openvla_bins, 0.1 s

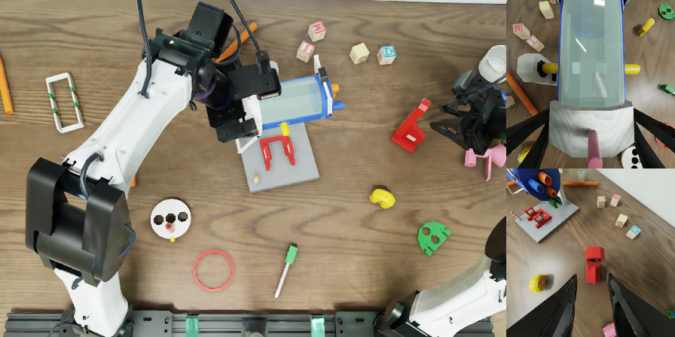R 356 -96 795, -59 -18 79, 59 -77 26, 40. L -12 -109 774, 46 17 87, 23 93 -30, 94. Camera 856, 4 -31 -95

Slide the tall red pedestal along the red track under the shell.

128 128 128 128 128 128 103 127 127 129 128 128 128 135
